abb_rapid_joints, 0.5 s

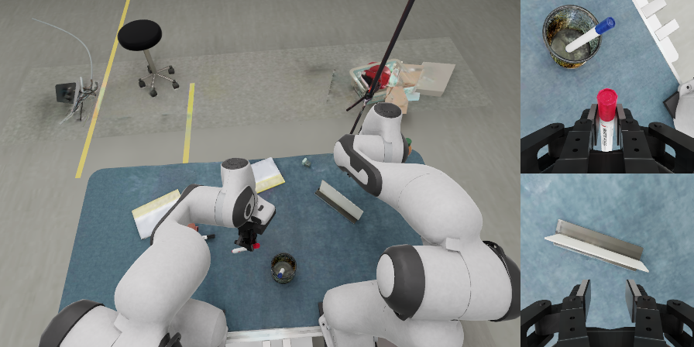R joints 3 -18 -13 -143 -5 126 -23, 428 -326 256, 0 0 -100, -48 -88 0, 32. L joints -17 -29 -15 -157 -21 111 58, 220 53 219, -34 -7 -94, -81 53 26, 15. Camera -108 28 1192, 52 -2 -85, -7 -100 -2
T_ROB_R: MoveAbsJ [3.4,-17.5,-13.3,-142.9,-4.9,125.8,-22.6], vmax, fine, tool0;
T_ROB_R: g_MoveTo 32.4;
T_ROB_L: MoveAbsJ [-17.1,-29.4,-14.5,-156.8,-21.5,110.6,58.1], vmax, fine, tool0;
T_ROB_L: g_MoveTo 14.6;

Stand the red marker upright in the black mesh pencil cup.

T_ROB_R: g_MoveTo 32.6;
T_ROB_L: MoveAbsJ [-26.8,-21.6,-2.5,-151.7,-42.4,100.8,91.4], vmax, fine, tool0;
T_ROB_L: g_MoveTo 0.0;
